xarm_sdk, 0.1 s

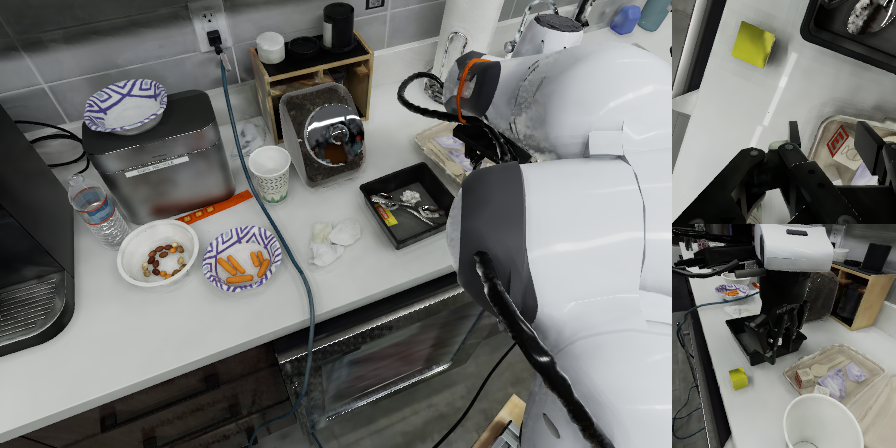R 398 -532 93, 3 0 -100, 100 3 3, 46. Camera 165 112 759, 43 -41 -80, -68 -73 0
arm.set_servo_cartesian([397.9, -531.7, 92.7, 178.2, 0.3, 91.6])
arm.set_gripper_position(442)

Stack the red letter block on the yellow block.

arm.set_servo_cartesian([424.6, -559.7, 78.9, 180.3, -0.2, 68.0])
arm.set_gripper_position(448)
